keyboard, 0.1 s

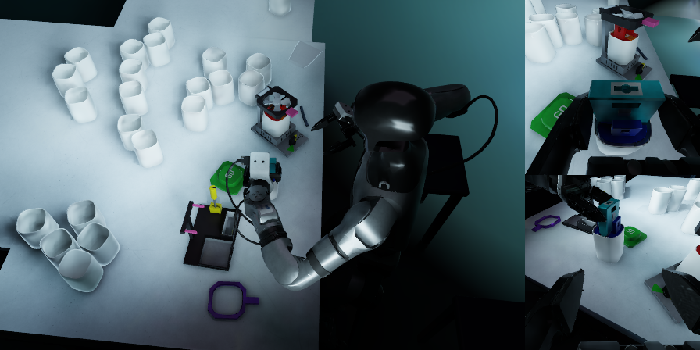R 165 953 766, -87 38 -32, -34 1 94, 79. L 9 965 692, 10 35 93, 99 -7 -8, 63. Camera 1090, 0 83 56, 100 0 0

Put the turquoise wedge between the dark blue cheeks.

L> x12
